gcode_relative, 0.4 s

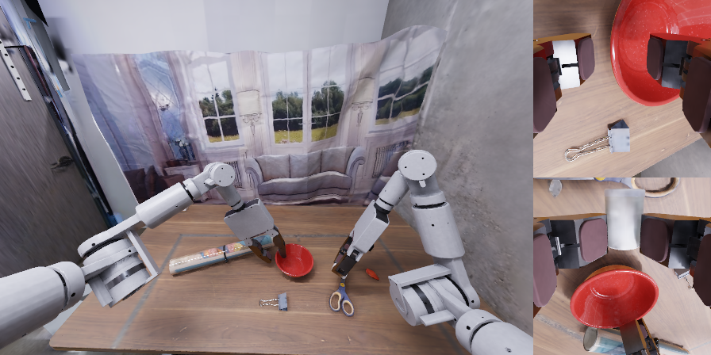R 489 -275 102, -4 33 -94, -83 51 21, 23. L 578 -55 63, -4 -49 -87, -8 -87 49, 61. Base. Camera 49 -3 717, 89 -2 -46, -2 -100 0

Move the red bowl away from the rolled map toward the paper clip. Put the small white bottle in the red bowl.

T1 G91 G1 X0.0 Y0.0 Z0.0 A0.0 B0.0 C0.0 S22.0
T2 G91 G1 X-24.4 Y-1.6 Z68.8 A0.7 B-2.8 C-5.4 S90.3
M100 (base) 0.0 0.0 0.1
